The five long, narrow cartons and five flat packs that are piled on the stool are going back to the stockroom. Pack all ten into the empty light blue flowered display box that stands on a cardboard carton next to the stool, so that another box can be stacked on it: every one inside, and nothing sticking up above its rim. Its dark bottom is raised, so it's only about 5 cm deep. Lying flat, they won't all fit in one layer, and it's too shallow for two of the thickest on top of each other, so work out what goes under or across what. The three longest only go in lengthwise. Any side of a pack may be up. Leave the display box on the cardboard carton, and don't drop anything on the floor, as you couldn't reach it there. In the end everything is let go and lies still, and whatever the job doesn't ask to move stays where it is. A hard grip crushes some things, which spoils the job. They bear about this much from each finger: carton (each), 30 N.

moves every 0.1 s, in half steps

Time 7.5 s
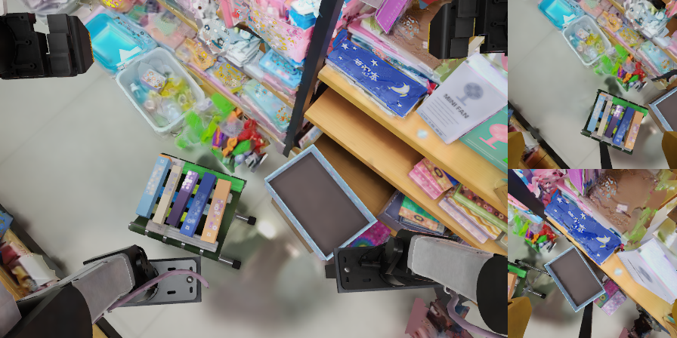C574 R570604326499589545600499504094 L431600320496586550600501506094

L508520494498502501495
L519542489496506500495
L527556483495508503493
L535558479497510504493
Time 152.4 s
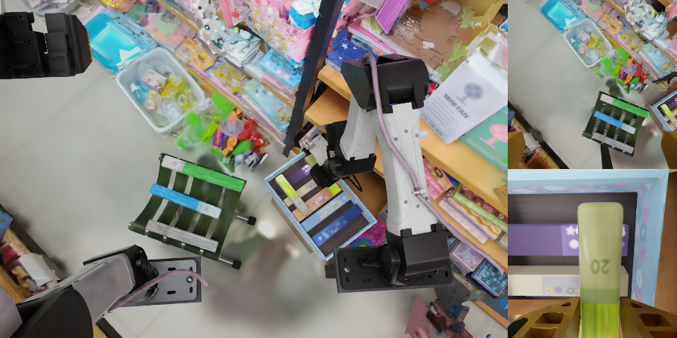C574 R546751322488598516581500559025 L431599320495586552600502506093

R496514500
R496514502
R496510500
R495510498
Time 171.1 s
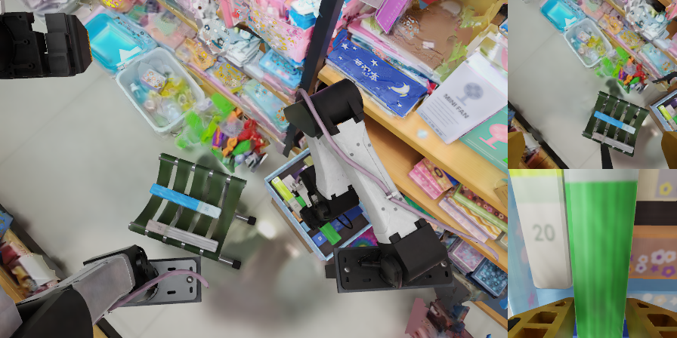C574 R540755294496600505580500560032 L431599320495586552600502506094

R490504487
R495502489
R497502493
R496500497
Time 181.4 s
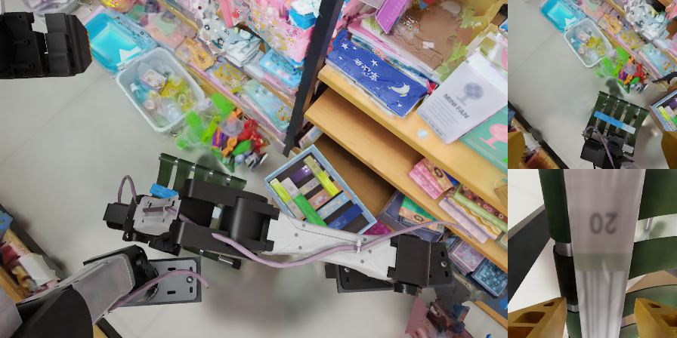C574 R451737277510599496530501595043 L431599320495586552600502506094

R502500499500500500495
R502500499500500500493
R502500499500500500493
R502500499500500500493
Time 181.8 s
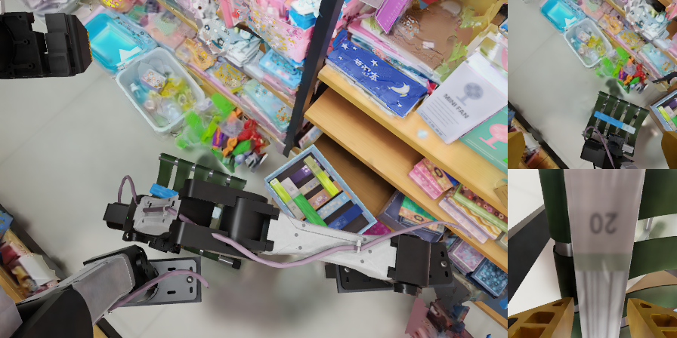C574 R451737277510599496530501595033 L431599320495586552600502506094

R502500499500500500493
R502500499500500500493
R504500498500500500493
R504500498500500500493
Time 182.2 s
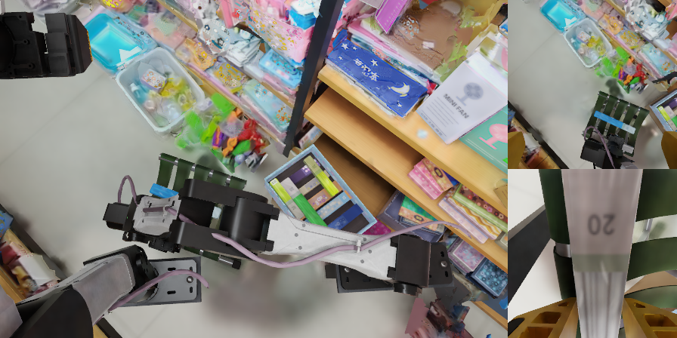C574 R451737278510599496530501595028 L431599320495586552600502506094

R504500498500500500495
R504500498500500500495
R490468502502500504506
R474436506502500510500
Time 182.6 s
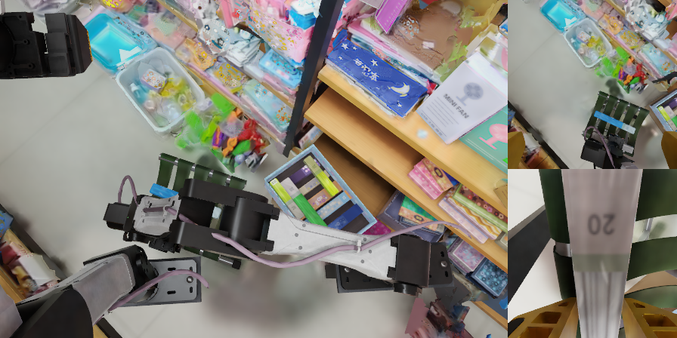C574 R451737277510599496530501595028 L431599320495586552600502506094

R481418507502500510500
R483400510503502512500
R501398517503506512500
R522408523503510512500
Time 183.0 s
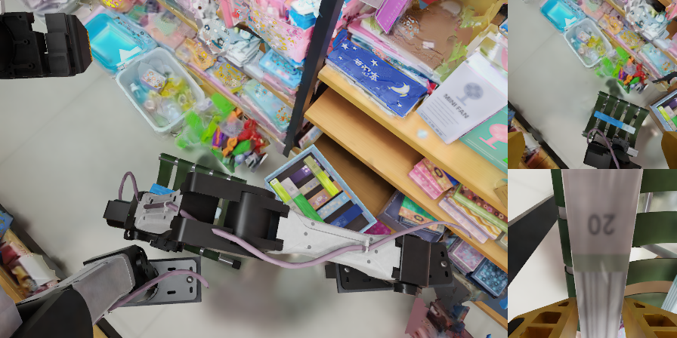C574 R455729278509600496531501595028 L431599320495586552600502506094

R547432525503514507500
R560450525503516505500
R537460518502512504500
R537464518502512504500
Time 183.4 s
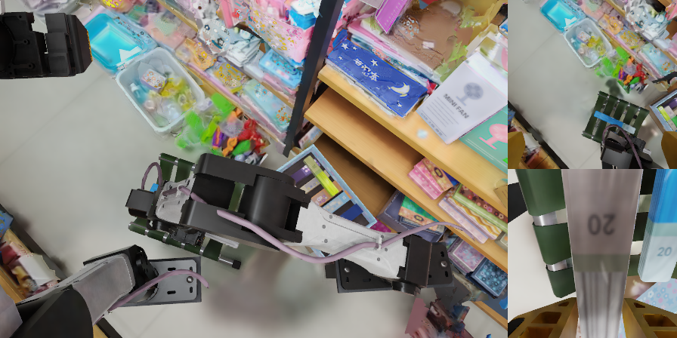C574 R467725281510599495536501593028 L431599320495586552600502506094

R541466521503514507500
R530466517503512507500
R536468521503512505500
R541472523503514507500
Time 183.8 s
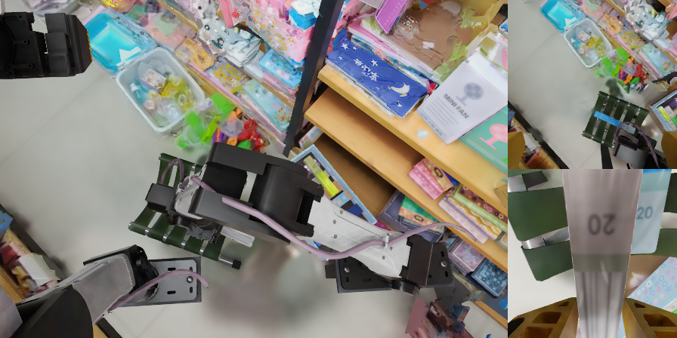C574 R476725282510599495541501591028 L431599320495586552600502506094

R531472519503512505500
R536474521503512505500
R541478521503512507500
R533474518503510505500
